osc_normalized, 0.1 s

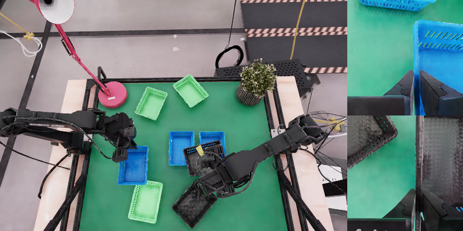R -125 -127 144, 17 15 -97, 95 23 21, 5. L -24 192 121, -19 -51 -84, -98 1 22, 5. Camera -265 2 1005, 40 3 -92, 0 -100 -3

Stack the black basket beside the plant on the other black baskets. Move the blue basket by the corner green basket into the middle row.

[-0.036, 0.006, 0.001, 0.000, -0.001, 0.034, 1.00, 0.021, -0.016, -0.002, 0.000, 0.000, 0.000, 1.00]
